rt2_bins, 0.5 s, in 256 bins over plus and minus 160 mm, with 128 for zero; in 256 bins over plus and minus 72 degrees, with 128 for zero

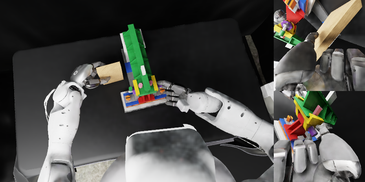R 422 -73 166, 43 90 -2, 5 0 100, 32, tips -45 -75 196, -41 -116 196, -23 -78 94, -2 -80 88, 17 -86 79. L 520 144 116, 8 -76 -65, 99 11 0, 35, tips -55 73 191, -52 119 192, -27 82 91, -7 83 86, 12 89 76. Camera 188 52 1101, 23 -3 -97, -13 -99 0

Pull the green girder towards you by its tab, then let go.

0 92 97 130 128 128 128 164 128 128 128 128 128 128 128 128 128 128 128 128 128 128 128 128 128 129 128 128 128 155 128 128 128 128 128 128 128 128 128 128 128 128 128 128 128
